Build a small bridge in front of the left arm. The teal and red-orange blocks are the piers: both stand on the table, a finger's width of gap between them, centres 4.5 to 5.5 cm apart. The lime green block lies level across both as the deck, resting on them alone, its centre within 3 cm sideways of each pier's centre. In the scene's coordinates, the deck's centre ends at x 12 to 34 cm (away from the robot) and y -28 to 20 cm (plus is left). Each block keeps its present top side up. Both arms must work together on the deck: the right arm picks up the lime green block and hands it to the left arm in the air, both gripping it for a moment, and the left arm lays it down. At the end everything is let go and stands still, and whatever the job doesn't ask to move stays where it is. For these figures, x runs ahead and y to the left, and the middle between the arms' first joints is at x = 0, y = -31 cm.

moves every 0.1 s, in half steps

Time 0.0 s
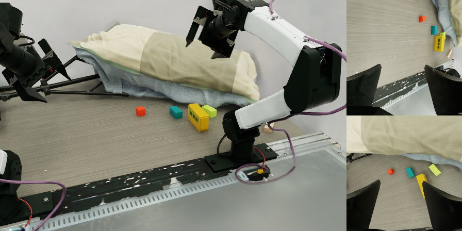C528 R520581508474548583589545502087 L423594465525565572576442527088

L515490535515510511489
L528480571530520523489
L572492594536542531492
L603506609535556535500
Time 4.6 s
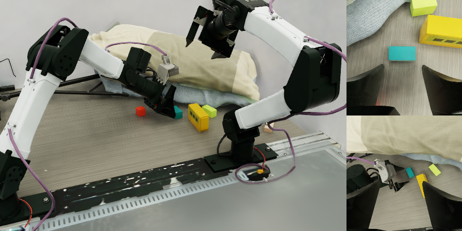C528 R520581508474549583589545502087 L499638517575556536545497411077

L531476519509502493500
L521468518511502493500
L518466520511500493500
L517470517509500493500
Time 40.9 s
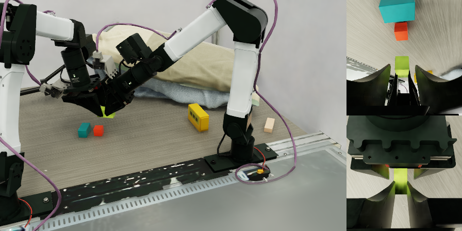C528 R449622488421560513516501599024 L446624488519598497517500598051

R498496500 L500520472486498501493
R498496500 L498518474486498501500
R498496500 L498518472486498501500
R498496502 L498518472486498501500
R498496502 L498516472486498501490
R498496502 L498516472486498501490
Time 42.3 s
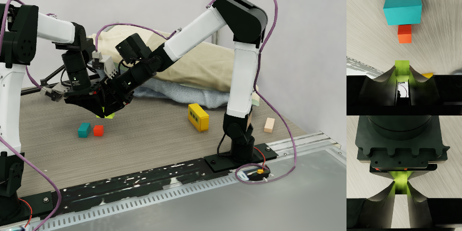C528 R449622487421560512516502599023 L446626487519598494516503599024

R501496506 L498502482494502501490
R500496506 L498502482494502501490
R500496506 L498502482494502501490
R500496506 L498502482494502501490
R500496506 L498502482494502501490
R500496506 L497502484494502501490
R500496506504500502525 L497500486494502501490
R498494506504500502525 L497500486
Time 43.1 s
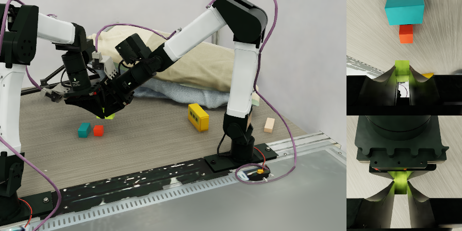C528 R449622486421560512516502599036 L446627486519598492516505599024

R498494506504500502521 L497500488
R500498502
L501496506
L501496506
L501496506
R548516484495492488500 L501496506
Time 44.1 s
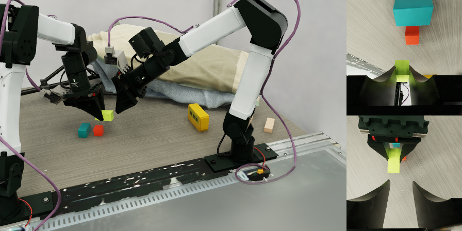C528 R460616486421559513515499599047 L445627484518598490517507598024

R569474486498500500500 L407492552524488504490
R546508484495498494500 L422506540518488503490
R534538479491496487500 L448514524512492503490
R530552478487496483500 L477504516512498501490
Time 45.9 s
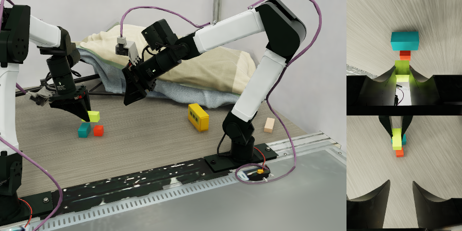C528 R465611486419557514516498599047 L434630488517598495511503599024

R515530487493498489500 L494496505
R515528487493498491500 L494496503
R515526487493498491500 L494496503
R515528487493498491500 L494494503
R515528487493498491500 L494494503
R515526487493498491500 L494494505
R515528487493498491500 L494494505
R515526487493498491500 L494494505
R515526487493498491500 L494494505
R515528487493498491500 L494494505
R515526487493498491500 L494494503
R515526487493498491500 L496494504
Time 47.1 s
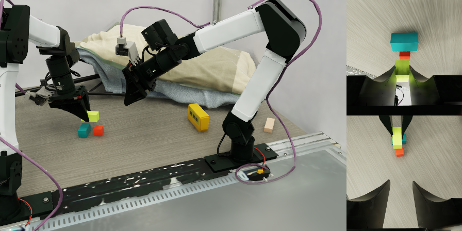C528 R465611486419557514516498599047 L433630488517598496511502599024

R515528487493498491500 L498496502
R515528487493498491500
R515528487493498491500
R515528487493498491500
R515528487493498491500 L497522510
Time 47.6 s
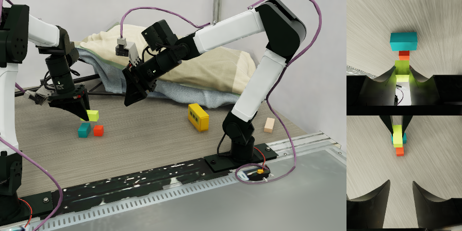C528 R466612486420558514516499599047 L433630489517599497511501599024

R513524489493498491500 L497542518502498500490
R509516491495498494500 L495552510498498502490
R504508496 L494558498494498501490
R502504498 L497548494490498501490
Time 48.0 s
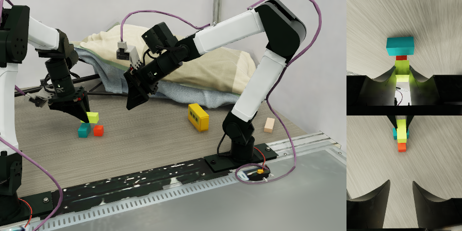C528 R467614484421560512515500599047 L433633490517599499510499599024

R500504498 L499540494490498501490
L500526498494500501490
L502516500
L502516498
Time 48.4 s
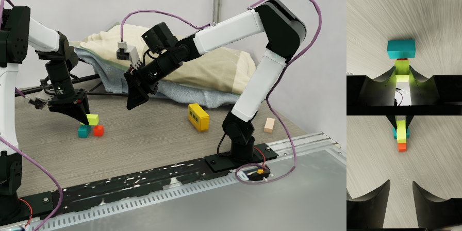C528 R467614484421560512515501599047 L432634490517599499510499599024

L502516498
L502516498
L504516498
L504516498
L504516498
L504516498
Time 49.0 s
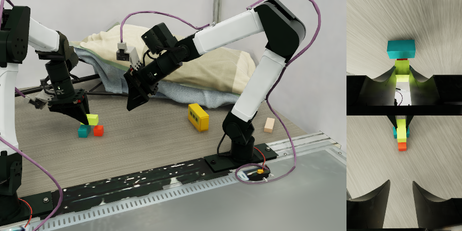C528 R467615484421561512515501599047 L432634490516599499510499599024

L504516498
L502516498
L504514498
L504506500
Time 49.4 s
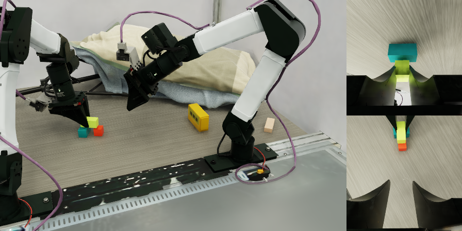C528 R467615484421561511515501599047 L432636489516599497510502599024

L504498502
L504498502
L504498502
L504498502
L504498502
L504498502
L502498502
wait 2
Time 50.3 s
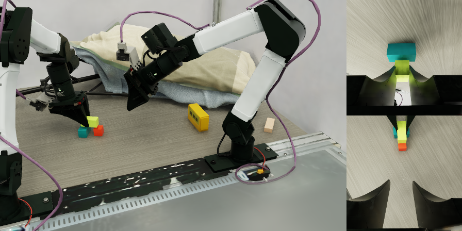C528 R467615484421561511515501599047 L432636490516599497510501599024

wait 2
L504508496
L508514495498498500490
L508514495
L506514495
L504512496
L502512496
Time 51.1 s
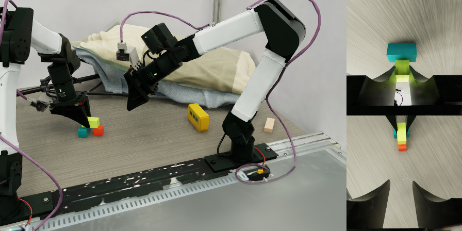C528 R467615484421561511515501599047 L433636490516599496511502599024

L502510496498498500539
L502510496498498500539
L502510496498498500533
L502510496
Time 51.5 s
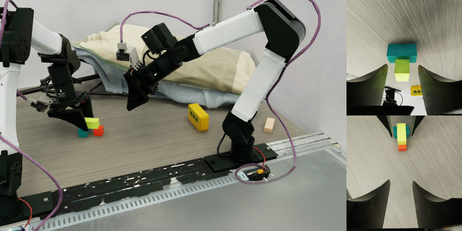C528 R467615484421561511515501599047 L433637489516599496511502599062

L502508496
L502508496
L502508496
L492474471488500501500
L484438447476502502500
L483404460484502501500
L487376491498502500500
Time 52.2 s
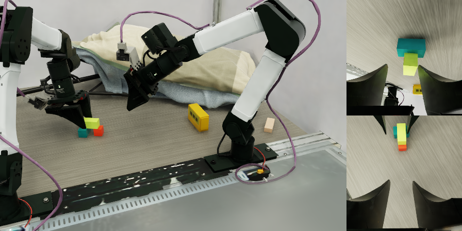C528 R467615484421561511515501599047 L433633486515598489510510599062

L489384515512502499500
L490396523518502498500
L487426511514502497500
L486450501510502499500
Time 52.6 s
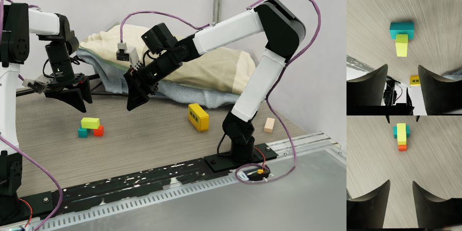C528 R467615484421561511515501599047 L433621490516599494510504599062

L486464495506502499500
L488466495506502499500
L488466497508502499500
L488466497508502499500
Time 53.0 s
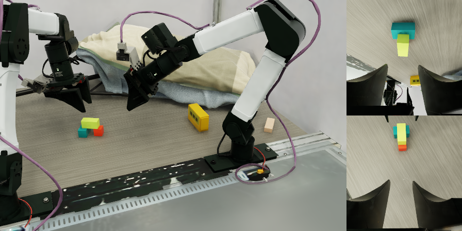C528 R467615484421561511515501599047 L433621490516599493510505599062

L488466499508502499500
L488466499508502499500
L490466499508502499500
L490466499508502499500
L490466499508502499500
L488466499508502499500
L490466499508502499500
L490468501508502499500
L492472501508502499500
L494474501508502499500
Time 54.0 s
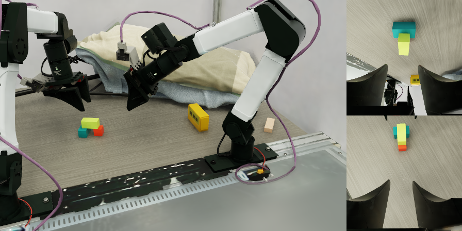C528 R467615484421561511515501599047 L432620489516599493510505599062

L494476501508500499500
L494476501508500499500
L494476501506500499500
L492478501506500499500
L492480501
L494480501
L494480501
L494480501
L494480501
L494480501
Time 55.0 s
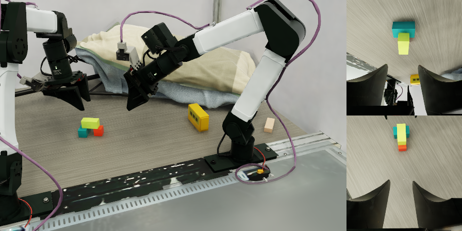C528 R467615484421561512515501599047 L432619489516599494510504599062

L494480501
L496484502
L500490500
hold
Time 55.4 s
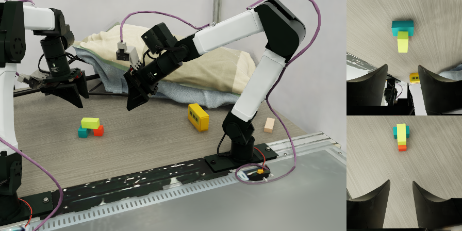C528 R467615484421561512515501599047 L431617490516599497510502599062

hold
hold
hold
hold
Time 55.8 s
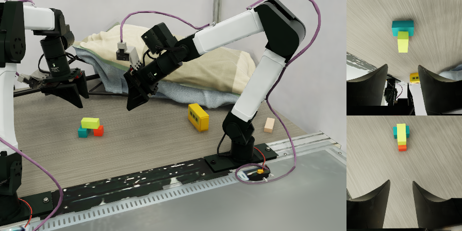C528 R467615484421561512515501599047 L431617490516599496510502599062

hold
hold
hold
hold
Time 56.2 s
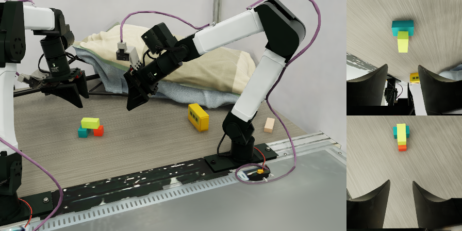C528 R467615484421561512515501599047 L431617490516599497510502599062

hold
hold
hold
hold
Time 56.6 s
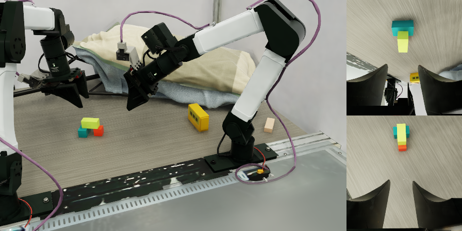C528 R467615484421561512515501599047 L431617490516599497510502599062

done
